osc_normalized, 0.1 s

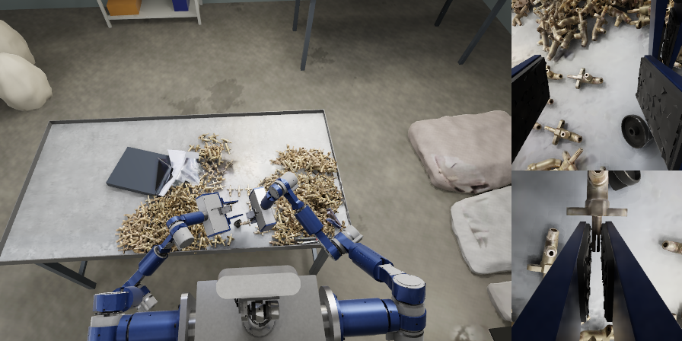R 433 -7 73, 8 24 -97, 96 25 15, 5. L 456 62 143, 43 -65 -62, -90 -28 -32, 50. Camera -92 12 1286, 54 -3 -84, -6 -100 0

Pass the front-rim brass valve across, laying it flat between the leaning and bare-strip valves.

[0.078, -0.012, 0.008, 0.017, -0.047, 0.100, 1.00, 0.003, -0.012, -0.009, 0.000, 0.000, 0.000, -0.16]
